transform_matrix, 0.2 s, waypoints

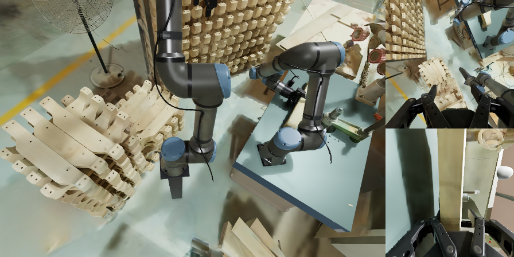R 315 -616 71, -69 -72 -5, -2 -5 100, 72. L 398 133 647, 0 0 -100, -92 -39 1, 87. Camera -395 294 1096, 49 -11 -86, -12 -99 5
right matrix: 0.723 -0.023 -0.690 0.315 -0.691 -0.046 -0.722 -0.616 -0.015 0.999 -0.049 0.071; gripper: 0.072
left matrix: 0.387 -0.922 -0.005 0.398 -0.922 -0.387 -0.002 0.133 0.000 0.005 -1.000 0.647; gripper: 0.087

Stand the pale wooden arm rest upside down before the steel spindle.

right matrix: 0.724 -0.030 -0.689 0.330 -0.689 -0.047 -0.723 -0.603 -0.011 0.998 -0.055 0.071
left matrix: 0.393 -0.919 -0.005 0.398 -0.920 -0.393 0.000 0.133 -0.002 0.005 -1.000 0.647; gripper: 0.088
